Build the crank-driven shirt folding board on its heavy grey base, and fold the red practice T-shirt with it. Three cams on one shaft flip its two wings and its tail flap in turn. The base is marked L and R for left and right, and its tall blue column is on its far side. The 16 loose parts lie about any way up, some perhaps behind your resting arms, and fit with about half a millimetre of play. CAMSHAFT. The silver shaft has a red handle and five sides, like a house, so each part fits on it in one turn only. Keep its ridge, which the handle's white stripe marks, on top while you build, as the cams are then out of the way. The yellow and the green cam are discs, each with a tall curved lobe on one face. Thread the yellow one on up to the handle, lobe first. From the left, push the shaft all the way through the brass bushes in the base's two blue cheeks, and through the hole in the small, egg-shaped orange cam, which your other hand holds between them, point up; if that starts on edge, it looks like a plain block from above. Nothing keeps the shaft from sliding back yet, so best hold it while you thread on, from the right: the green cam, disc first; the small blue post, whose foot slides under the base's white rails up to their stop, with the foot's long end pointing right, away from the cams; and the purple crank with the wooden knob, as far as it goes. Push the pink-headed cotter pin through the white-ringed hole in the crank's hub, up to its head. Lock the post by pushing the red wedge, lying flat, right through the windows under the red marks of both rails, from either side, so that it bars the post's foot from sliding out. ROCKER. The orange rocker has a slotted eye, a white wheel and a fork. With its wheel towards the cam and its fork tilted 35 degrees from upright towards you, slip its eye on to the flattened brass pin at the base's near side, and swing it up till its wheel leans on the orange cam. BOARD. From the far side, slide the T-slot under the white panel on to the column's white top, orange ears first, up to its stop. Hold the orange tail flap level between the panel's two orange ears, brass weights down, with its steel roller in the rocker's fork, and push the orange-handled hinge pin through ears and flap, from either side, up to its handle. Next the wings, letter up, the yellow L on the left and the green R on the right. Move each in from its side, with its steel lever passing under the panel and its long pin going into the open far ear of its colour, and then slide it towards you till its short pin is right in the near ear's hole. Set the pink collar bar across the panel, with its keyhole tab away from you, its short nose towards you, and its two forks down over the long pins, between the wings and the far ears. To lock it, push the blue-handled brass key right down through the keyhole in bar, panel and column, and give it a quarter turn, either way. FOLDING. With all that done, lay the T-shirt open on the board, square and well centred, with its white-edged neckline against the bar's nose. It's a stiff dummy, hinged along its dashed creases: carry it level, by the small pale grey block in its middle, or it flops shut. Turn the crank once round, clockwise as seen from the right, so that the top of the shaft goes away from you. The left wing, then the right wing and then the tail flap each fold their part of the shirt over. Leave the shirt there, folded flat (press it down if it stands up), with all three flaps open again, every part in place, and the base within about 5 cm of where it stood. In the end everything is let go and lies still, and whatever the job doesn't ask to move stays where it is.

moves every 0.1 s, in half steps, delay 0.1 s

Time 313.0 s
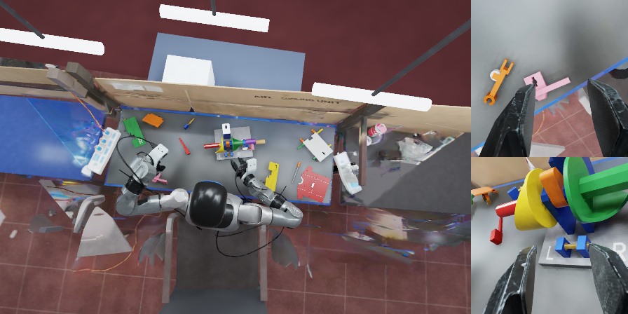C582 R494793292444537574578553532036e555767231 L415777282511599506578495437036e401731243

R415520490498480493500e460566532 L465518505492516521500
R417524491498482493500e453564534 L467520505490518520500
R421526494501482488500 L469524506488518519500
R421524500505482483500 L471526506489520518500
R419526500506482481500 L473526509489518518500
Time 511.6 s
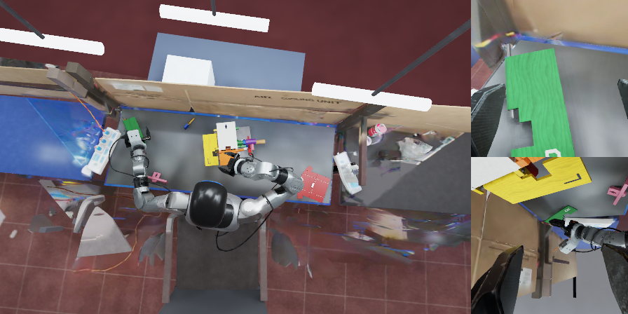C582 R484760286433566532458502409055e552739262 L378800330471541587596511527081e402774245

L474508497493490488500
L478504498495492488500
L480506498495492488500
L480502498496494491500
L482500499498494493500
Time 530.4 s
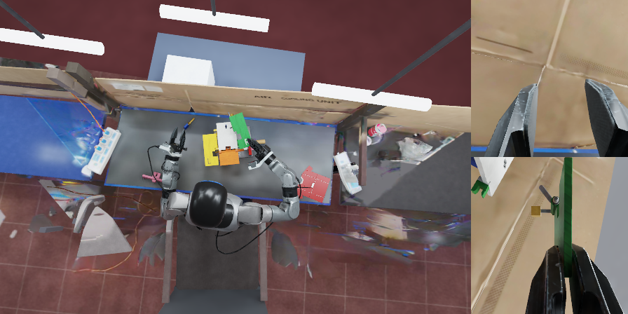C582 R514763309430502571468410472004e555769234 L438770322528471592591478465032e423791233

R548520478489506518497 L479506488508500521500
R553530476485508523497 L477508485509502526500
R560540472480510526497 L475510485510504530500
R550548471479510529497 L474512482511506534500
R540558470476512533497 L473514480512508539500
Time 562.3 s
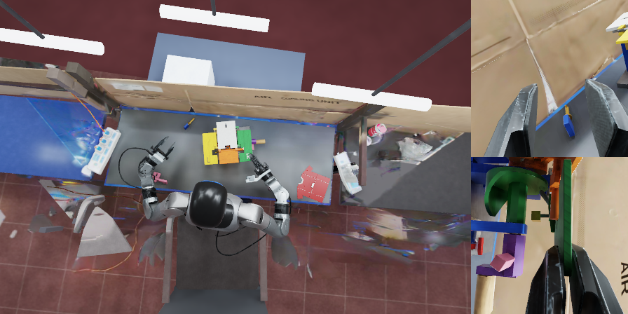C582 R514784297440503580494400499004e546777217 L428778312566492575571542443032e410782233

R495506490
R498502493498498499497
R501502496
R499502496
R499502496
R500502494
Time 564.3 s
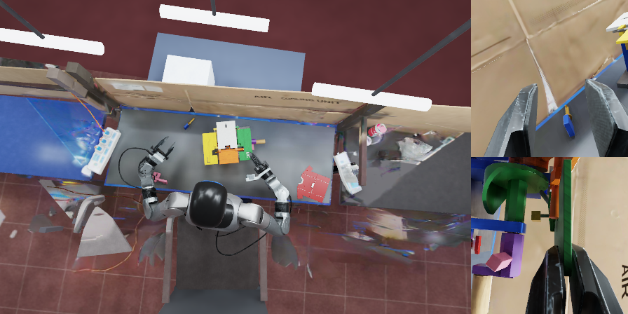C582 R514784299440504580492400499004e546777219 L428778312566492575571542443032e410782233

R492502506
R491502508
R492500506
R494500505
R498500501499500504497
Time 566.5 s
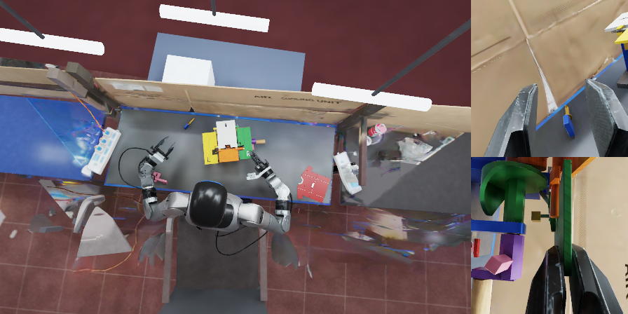C582 R514784300438502579495400499004e547777221 L428778312566492575571542443032e410782233

hold
hold
hold
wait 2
R501500498
R501498496502498499497
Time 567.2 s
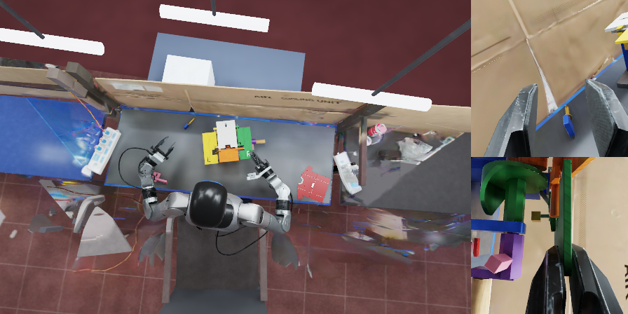C582 R515784300438503578494400499004e547777221 L428778312566492575571542443032e410782233

R500498494
R500500494
R500500492
R498500491
R498498491
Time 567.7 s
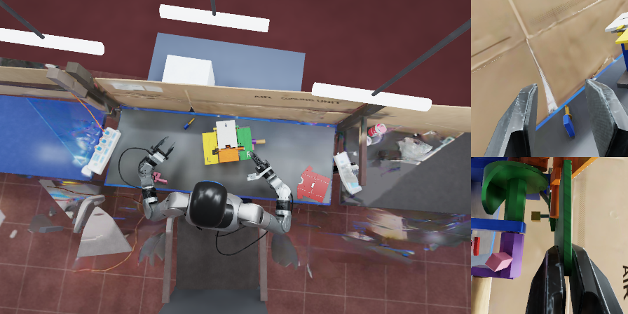C582 R515784299437502578494400498004e547777220 L428778312566492575571542443032e410782233

R498498491
R499500489
R499498489
R499498489
R498500491
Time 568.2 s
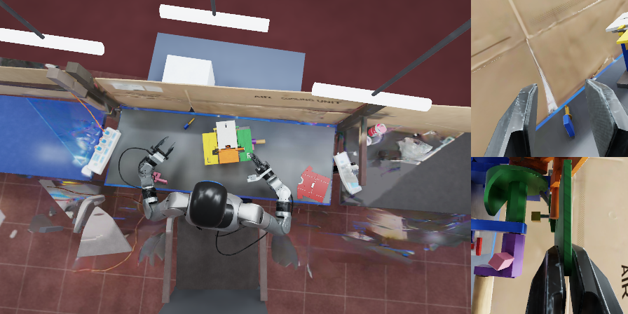C582 R515784297437502578494400498004e547776219 L428778312566492575571542443032e410782233

R498500491
R496502493498498499497
R495502490
R493504490498496501497
R495502490
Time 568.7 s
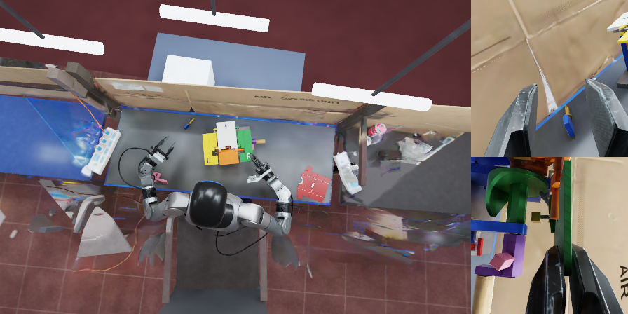C582 R515784297437503578493400498004e547776218 L428778312566492575571542443032e410782233

R496502493
R499502496499500502497
R500500500500500500497
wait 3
R500500500500500500517 L495504496498508514500
R500500500500500500517 L490508491498516529500
R517500492500504500512 L486510490498520537500
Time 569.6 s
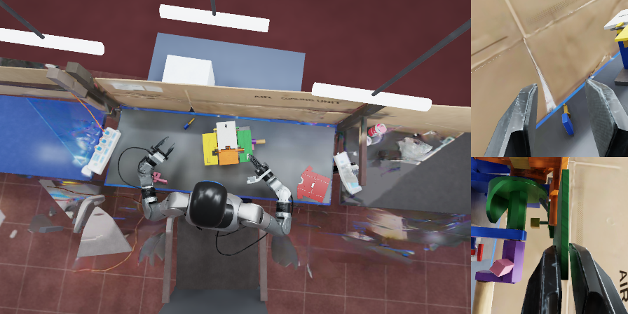C582 R513784296434502575494400498018e547775217 L427778312570498572564546439032e409781234

R528500483 L487512488500520537500
R542500470501506498500 L487510488499522539500
R548500464501506498500 L485510487497522539500
R569500470499512496505 L486508492496520534500
R585498481497516495505 L489506495497516530500
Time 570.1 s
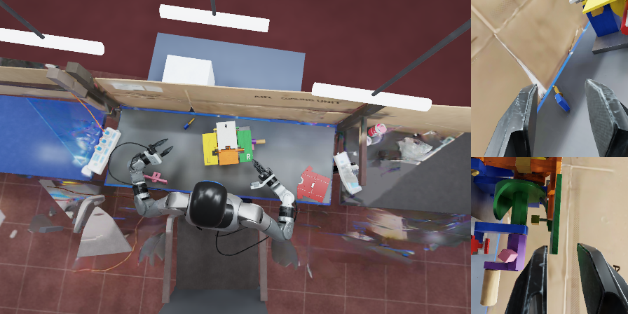C582 R519783288434502575494400498021e549771214 L425780309579520558537559428032e404775238

R595496488495518494500 L491506495497514526500
R570496495497516497500 L493504496497508516500
R571502493491508489500 L492502498498512520500
R578506489483500480500 L490504497496516528500
R571510491484500483500 L492504498497514524500e483464516
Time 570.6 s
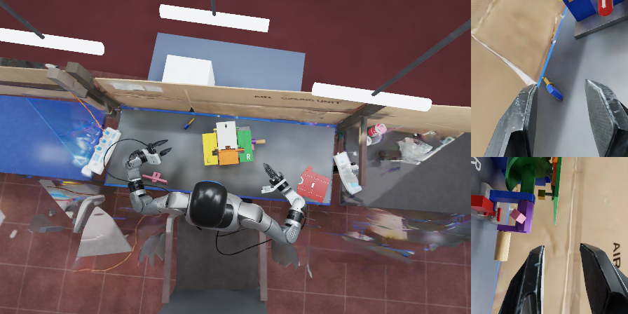C582 R533783285436512576487401505024e552763213 L424781308580536548518563424032e401771242

R558512494483496480500 L491508495495514526500e483460514
R551510496480492476500 L491506493494518527500
R551514496476486468500 L489504495495520532500
R547516495476488468500 L488506492494520536500
R541518493475488466500 L486510492489520538500e490442522
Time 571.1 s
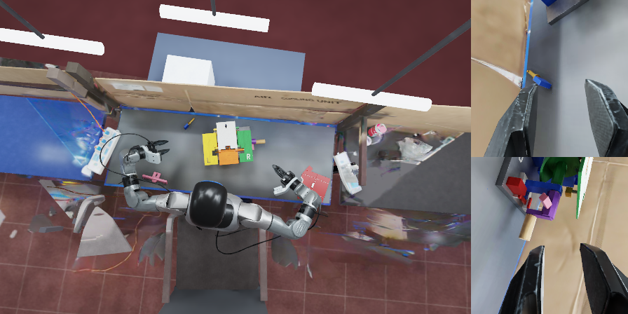C582 R542784283431534564469406516024e558753221 L423783306575556534491560421032e398762247

R539516495478488462500 L484510491486518540500e490434522
R538514497480488461500 L484508491488516536500
R538514497480488461500e503446532 L486508492489514532500
R543514496482488460500e502446530 L479510488486514535500
R546520492483490458500 L473514484483514539500e505440520
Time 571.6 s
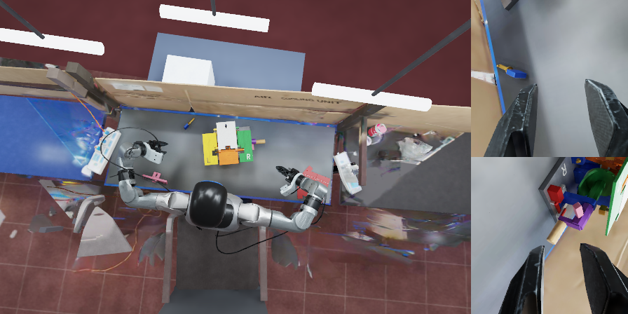C582 R547786281436562545443422525024e560744228 L420785303559579517463545419032e397751251

R554522493487492457500 L464520475479512538500e508438517
R563522491489492453500 L457520469479510538500
R578524489489498453500 L454524466478504527500
R590528484487502457500 L448524462476502526500
R583524486492506464500 L453518470479498521500
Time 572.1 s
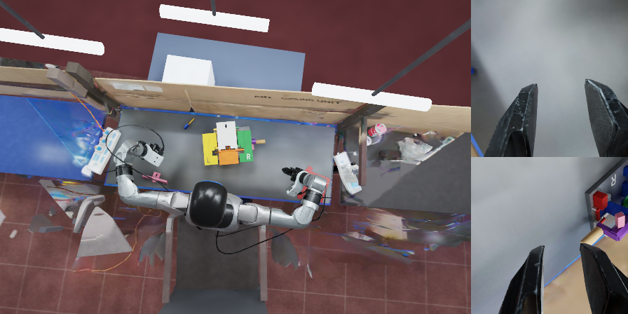C582 R558790278454582534421445527024e560739232 L412791295537593494446516417032e398742254

R589526480489510468500e499492510 L453520468478494519500e506484508
R590528478490512470500 L451518469479492517500e504488507
R601530475487514467500 L450520465475488514500
R575524478491510474500 L464514475483490510500
R575522478487506473500 L463518469481484509500
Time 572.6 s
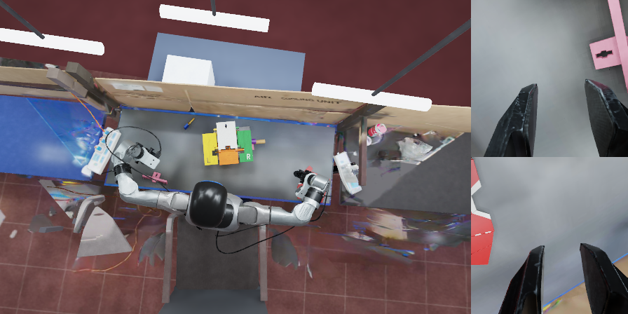C582 R571795275469591529415460535024e560739235 L404795288528594481448499415032e398742255

R582524474484504470500 L455516468480478511500
R584526468480504469500 L456514471482476512500
R578532454475502470500 L460510474485474508500
R571532450471500471500 L462510474485472508500
R566524459475498472500 L462508479488472507500
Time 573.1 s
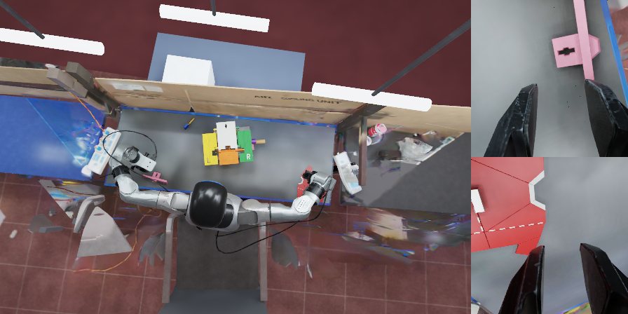C582 R582799272483597519410477537024e560739241 L397798281526592472461484410032e398743255

R552518463481500478500 L473506486490480505500
R547512461482500482500 L477504487493482504500
R540506470486500483500 L479502488494482507500
R539502474488498484500 L477502487494482507500
R534502475490498485500 L479500494496484505500
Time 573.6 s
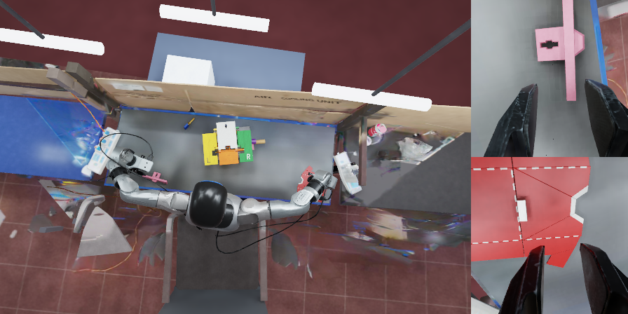C582 R588802267491599507408489538024e559739245 L394800277527591469472477407032e398743255

R532500482492498485500 L483500495499486504500
R532500484493498488500 L483500495496488505500
R531500486493498488500 L483498495498488506500
R531498486494498486500 L484500497499488504500
R529498485494498486500 L483500495498488506500
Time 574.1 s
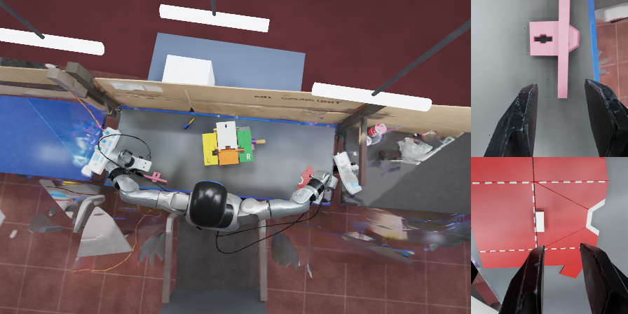C582 R590803264494600502407494537024e559739246 L392801276528590468478474406032e398743255

R526496489495498488500 L485498500499492504500
R523496492496498491500 L487496501499494504500
R523496494498498491500 L489496501501494504500
R523494494501498490500 L488498497499494504500
R522494496501498490500 L490498499
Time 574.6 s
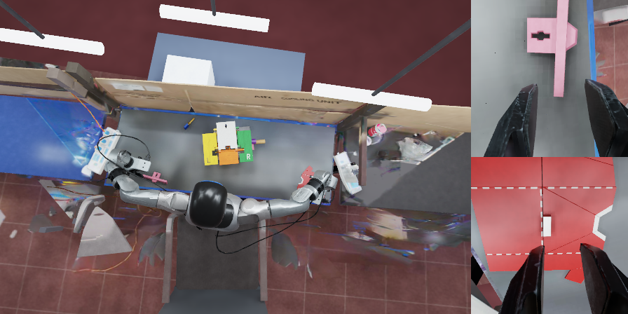C582 R591803263496600499407496537024e559739246 L392801276529590468480473406032e398743255

R520494497500498492500 L491498502
R518496501500500492500 L489496501
R519496499502500492500 L489496501
R521494498500500492500 L491496502
R519494499502500492500 L491498502
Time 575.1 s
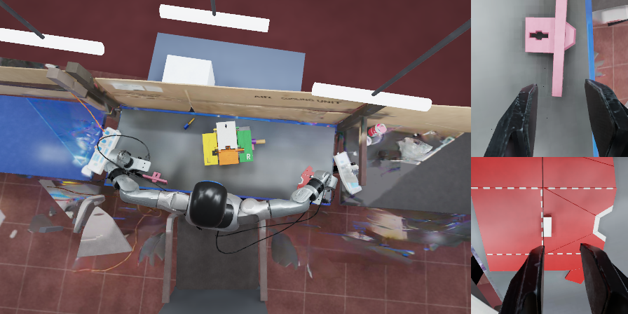C582 R590803263496600499407497537024e559739246 L392801276529590468480473406032e398743255

R522494496500500492500 L491498502
R522494496500500492500 L489498501
R522494496500498492500 L489498501
R522494496501498490500 L489498501
R522494496501498490500 L489496501
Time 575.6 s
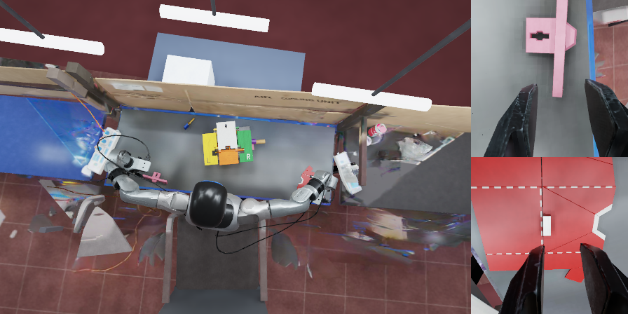C582 R591803263496600500407496537024e559739246 L392801276529590468480473406032e398743255

R520496497500498492500 L491496502
R519496499500500492500 L493498502
R519496499500500492500 L493498502
R521494498500500492500 L493498502
R519494499502500492500 L492498500
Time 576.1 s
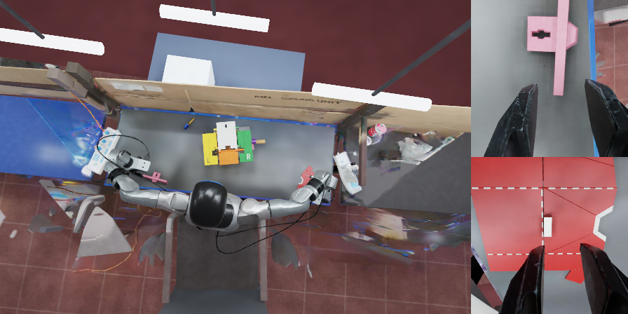C582 R591803263496600499407497537024e559739246 L391801276529590469481473406032e398743255

R521494498500498492500 L492498500
R520494497500498492500 L494498500
R521494498500498492500 L494498500
R521494498500498492500 L494498500
R522494496501500490500 L494498500
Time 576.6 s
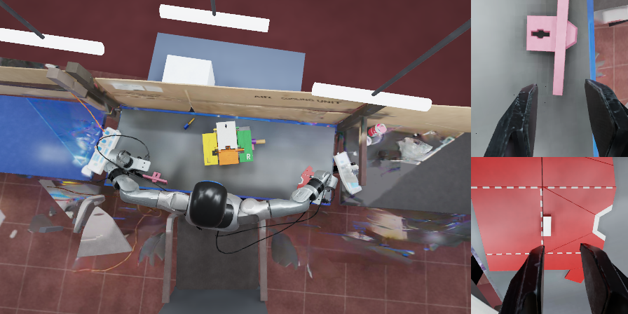C582 R590803263495600499407496537024e559739246 L391801276529590469481473406032e398743255

R522494496501498490500 L494498500
R520494497500500492500 L494498500
R519494499502500492500 L494498500
R519494499502500492500 L494498500
R519494499502500492500 L494498500
R520494497500498492500 L494498500
R520494497500498492500 L500516494
R519494499502500492500 L503530488
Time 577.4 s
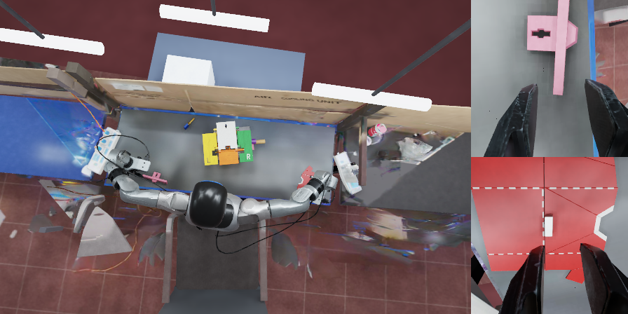C582 R591803263496600499407497537024e559739246 L391801276529591470482474405032e398743255

R520494497500500492500 L506534487499500502500
R519494499500500492500 L505528491
R519494499502500492500 L503526490
R521496500502498492500 L501524490
R521494498502498492500 L500516492
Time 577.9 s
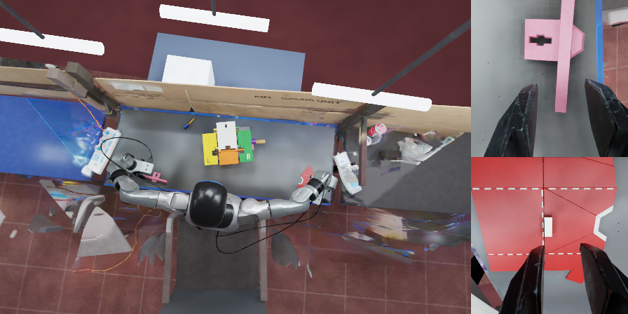C582 R591803263496600499407497537024e559739246 L393808274529591470481474405032e398744254

R521494498500500492500 L498512493
R520496495500500492500 L498512493
R523496494499500489500 L497512495
R523494494501500490500 L500512494
R520494495500500492500 L500510494
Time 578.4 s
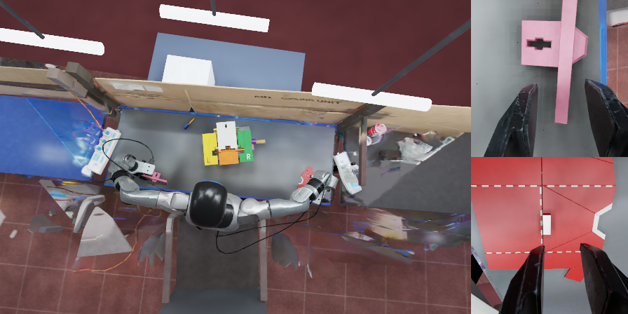C582 R591803264496600500407497537024e559739246 L394810273529591470481474405032e398745254

R518494495500500492500 L500512492
R518496495500498492500 L497508495499500502468
R518496497500498494500 L497504495499500502468
R520496497500500492500 L495502494499500502481
R522496496500500492500 L497502497499500502490
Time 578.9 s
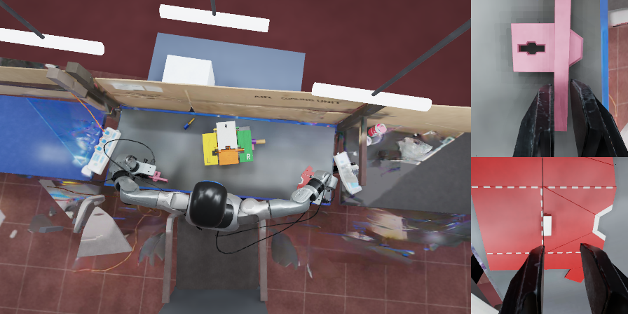C582 R590803264496600500407496537024e559739246 L394811273529591470481474405010e398745254

R523494494500500492500 L497502497499500502490
R522494496500500492500 L495502496498500501490
R523496494498498491500 L495502496
R523496494499498489500 L494502498
R523496494499498489500 L497502497
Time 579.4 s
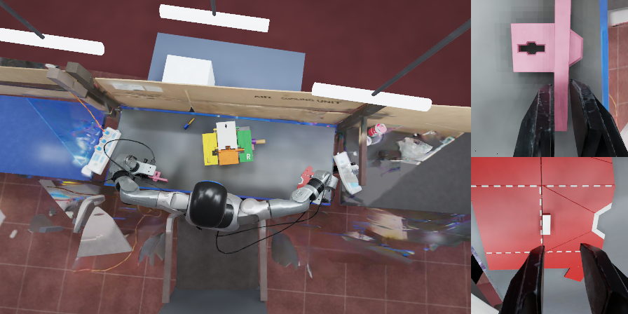C582 R590803264496600499407496537024e559739246 L394811273529591469480474405010e398745254

R520494495500500492500 L496502499
R520494497502500492500 L496502499
R520494497502500492500 L494502498
R520496497500500492500 L494502498
R520496497500498492500 L496502499
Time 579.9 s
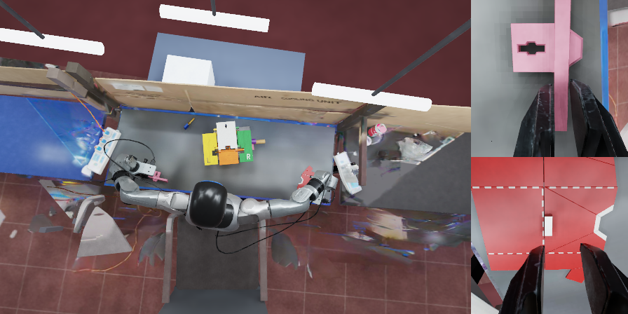C582 R591803263496600499407497537024e559739246 L394811273529591469480474405010e398745254

R520496497500500492500 L496502499
R520496497500500492500 L497502497
R520494497500500492500 L497502497
R520494497502500492500 L495502496
R520496497502498492500 L494502498
R519496499502498492500 L494502498
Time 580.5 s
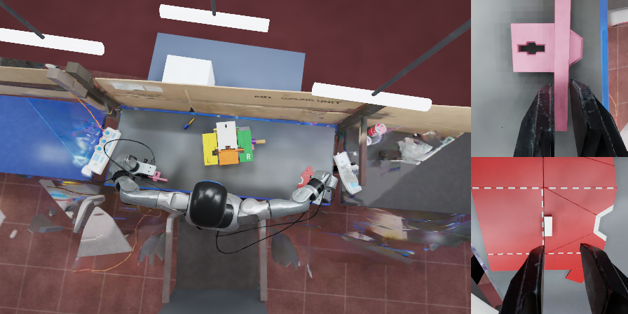C582 R591803263496600499407497537024e559739246 L394811273529591469480474405010e398745254

R520496497500498492500 L496502499
R520494497500500492500 L496502499
R520496497500500492500 L497502497
R520494497500500492500 L497502497
R520494497500500492500 L495502496
R519496499500500492500 L495502496
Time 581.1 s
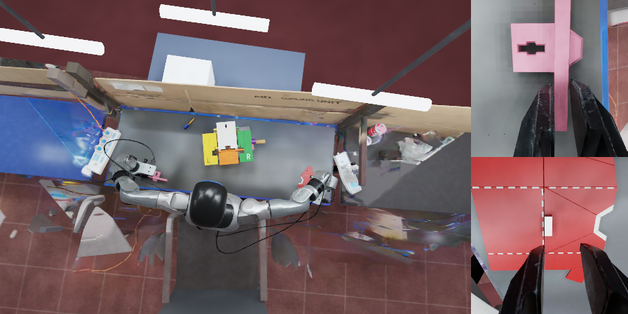C582 R591803263496600499407497537024e559739246 L394811273529591469480474405010e398745254

R519494499502500492500 L494502498
R519494499502498492500 L496502499
R519494499502498492500 L494502498
R520494497500500492500 L497502497
R520494497500500492500 L496502499
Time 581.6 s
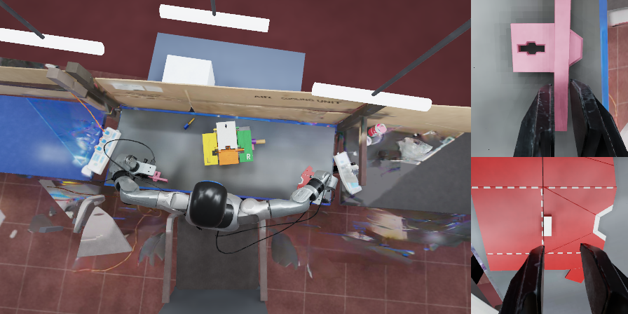C582 R591803263496600499407497537024e559739246 L394811273529591469480474405010e398743254

R520496497500500492500 L498480499
R521494498500498492500 L499456502500500500491
R521494498500498492500 L542438514
R521494498500498492500 L580432531
R522496496501498490500 L608432537
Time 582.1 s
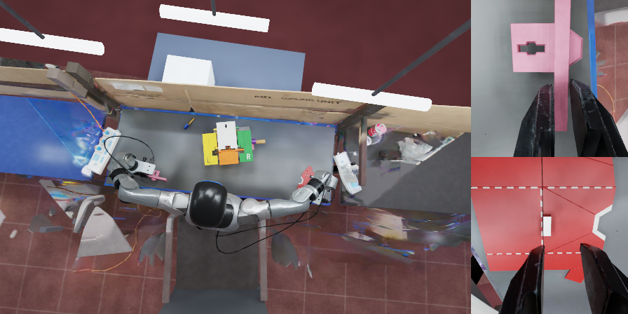C582 R591803263496600499407496537024e559739246 L399801275525592469479474406010e401735255

R521496498501498490500 L615442533500492492491
R520496497500498492500 L599452531508484486491e506470464
R520494497500500492500 L580460525511478484491
R520494497502500492500 L554476509506476487491
R521494498500500492500 L552476513508474486491
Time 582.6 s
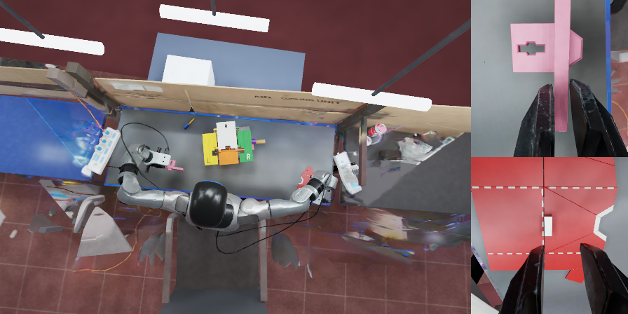C582 R591803263496600499407497537024e559739246 L420789284536591479485484402010e405724253

R519494499502500492500 L558470521513472485491
R521494498500500492500 L551474519510476486491
R520494495500500492500 L551478519508476488491
R520496497500498492500 L555474526510476488491
R522496496500498492500 L563468535514476487491
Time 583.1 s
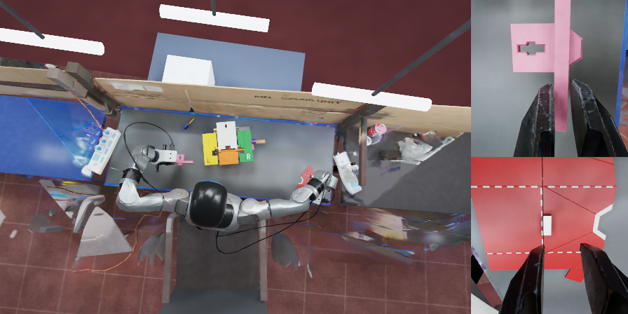C582 R591803263496600499407496537024e559739246 L432783289548588495500494400010e404725248

R522494496500498492500 L566466538513480489491
R522494496501500490500 L569462543515482490491e483528516
R523496494499500489500 L573462544515484492491e476546533
R520496495500500492500 L546474530509486496491
R518496497500500492500 L540480528504488501491
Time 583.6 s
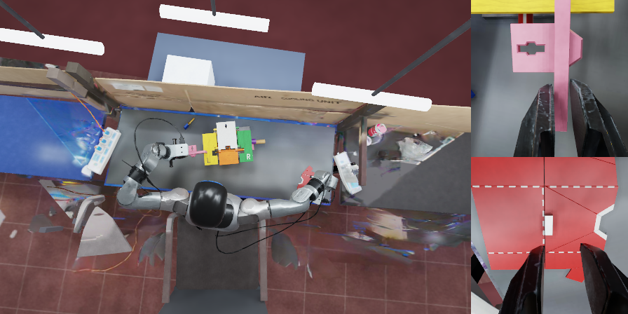C582 R591803263496600499407497537024e559739246 L447777296554584508512502401010e402731254

R518496497500500492500 L549472539507490504491
R518496497500498494500 L562464551511490505491
R520494497502498494500 L528472541510484509491
R521494498500500492500 L520488539500484515491
R523494494499500489500 L538492542497492516491
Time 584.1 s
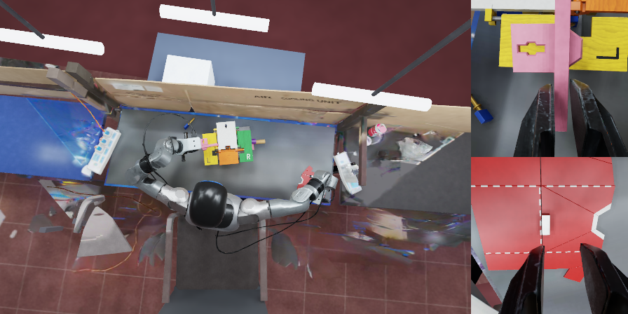C582 R590803264495600500407496537024e559739246 L458772303551585513516505401010e406742273

R523496492499500489500 L560484553499498518491
R520494495500498492500 L530496542496492515491
R520494497500498492500 L533500543495498517491
R520494497500498492500 L544498548496502520491e569454536
R522494496500500492500 L559492555498508522491e585446537
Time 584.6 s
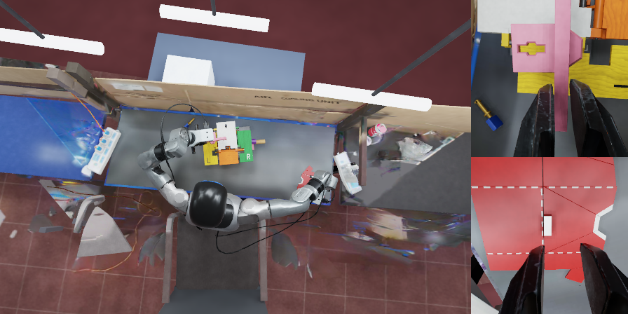C582 R591803263496600499407497537024e559739246 L470770310541591508511503401010e418738285

R522494496500500492500 L532500540497502516491
R522494496501498490500 L523512536500500508491
R522496496501498490500 L521508537
R520496497500498492500 L529506535506502500491
R519496499500500492500 L522502531506500500491
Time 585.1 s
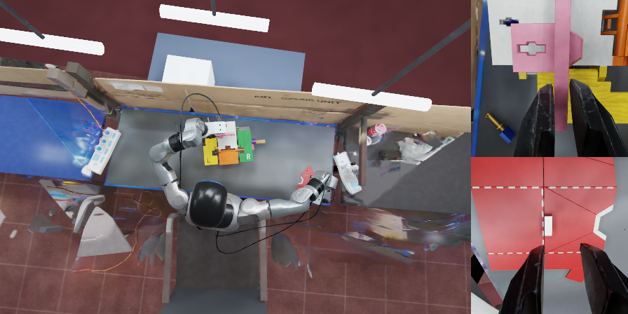C582 R591803263496600499407497537024e559739246 L476774317534594504510500401010e429734290

R520496497500500492500 L519500526506500500491
R520494495500500492500 L519496522506500500491
R520494497500500492500 L515494521509500498491
R520494497500500492500 L513492518509502498491
R520496495500500492500 L514492517509502498491
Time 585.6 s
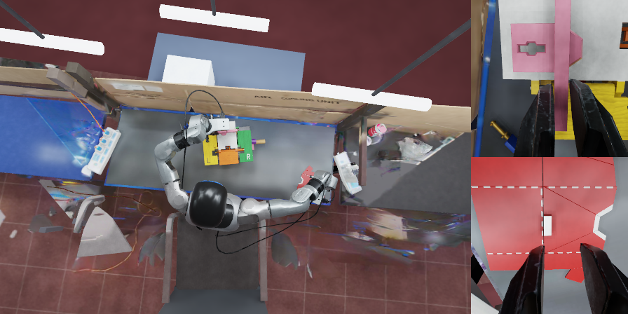C582 R591803263496600499407497537024e559739246 L478776320533594503511500401010e433735291

R521494498502498492500 L516490517509502498491
R521494498502498492500 L514490517506502500491
R521496498500498492500 L512490516506502500491
R523496494498500491500 L511488512506502500491
R523496494499500489500 L510484509509502498491
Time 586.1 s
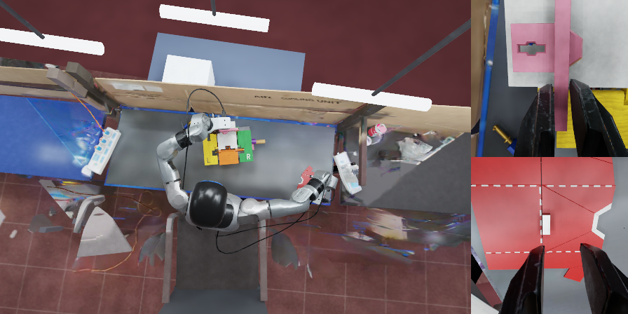C582 R591803264496600500407496537024e559739246 L480777322533594504511500401010e434736292

R523496494499500489500 L509484507509502498491
R520494495500500492500 L509484507507502498491
R518494495500500492500 L509484507507502498491
R520494497500500492500 L509484507507502498491
R520494497502500492500 L509484507507502498491
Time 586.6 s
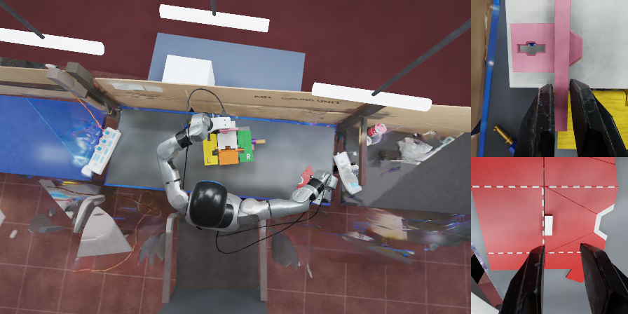C582 R591803263496600499407497537024e559739246 L480777322533594504510500401010e434736292

R519496499502498494500 L509484507507502498491
R520494497502498492500 L509484507507502498491
R523494494500500492500 L509484507507502498491
R521496493498500491500 L509484507507502498491
R520496495498500491500 L507484506506500500491
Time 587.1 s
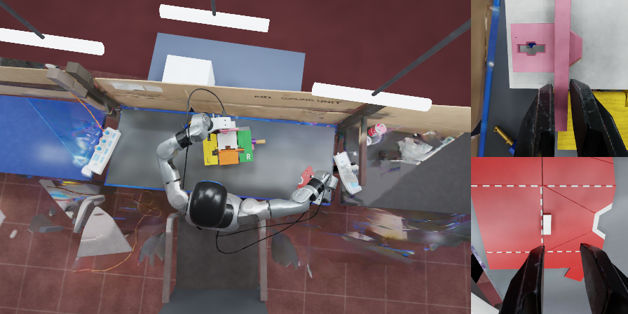C582 R591803264496600500407496537024e559739246 L480777322534594504510501401010e434736292

R521496493498500491500 L505488506
R523496494500500492500 L503494503
R522496496500498492500 L502496501
R522496496501498490500 L502496501
R521496493499498489500 L502496501
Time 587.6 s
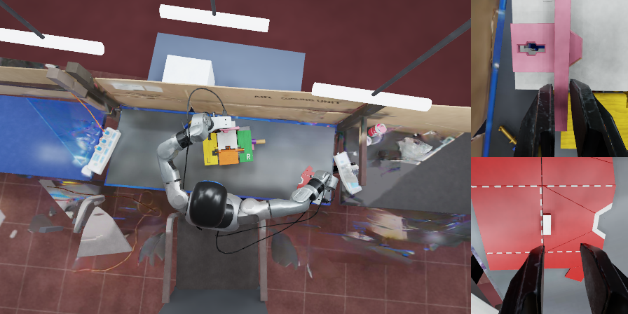C582 R591803264496600500407496537024e559739246 L480776323534594506510502401010e435736292

R518496495498498491500 L502496501
R518496495500500494500 L502496501
R520494497500500492500 L502496501
R522494496500500492500
R522496496500500492500
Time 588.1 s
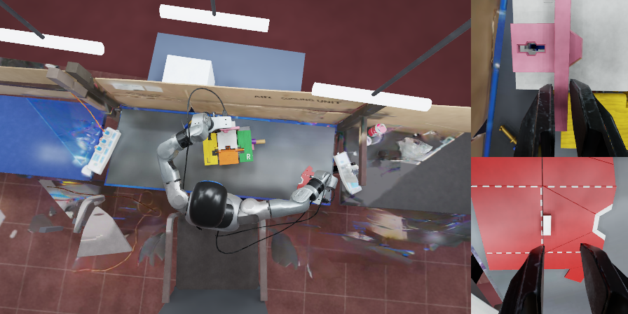C582 R591803264496600500407496537024e559739246 L481776323533594506510503401010e435735292

R522496496500500492500
R522496496498498491500
R521496493498498491500
R521496493499498489500
R522494496501498490500
